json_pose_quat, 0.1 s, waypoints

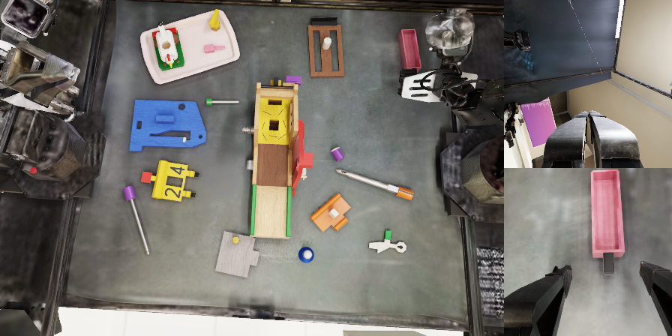R 224 -322 49, 70 7 -71, 9 -100 -1, 60. L -35 230 485, -12 -87 48, 4 48 88, 0. Camera -225 26 863, 25 2 -97, 5 -100 0
{"right": {"position": [0.224, -0.322, 0.049], "rotation": [0.023, -0.923, -0.039, -0.381], "gripper": 0.060}, "left": {"position": [-0.035, 0.230, 0.485], "rotation": [0.859, 0.509, -0.040, -0.046], "gripper": 0.000}}

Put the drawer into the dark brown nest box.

{"right": {"position": [0.239, -0.327, 0.032], "rotation": [0.007, -0.926, -0.043, -0.376]}, "left": {"position": [-0.036, 0.230, 0.485], "rotation": [0.858, 0.510, -0.040, -0.047]}}
